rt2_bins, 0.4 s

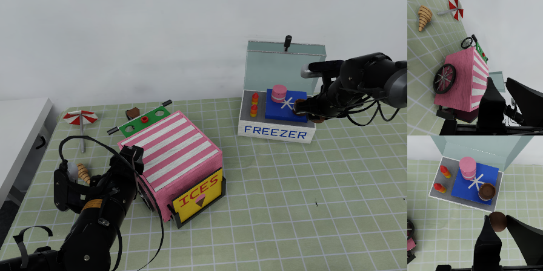R 488 -256 130, 45 2 -89, 6 -100 1, 39. L 309 157 210, 95 -9 -32, 27 -36 89, 32. Camera 17 9 606, 66 3 -75, 0 -100 -5

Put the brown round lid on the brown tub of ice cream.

0 143 131 132 130 128 131 168 128 128 128 128 128 128 173
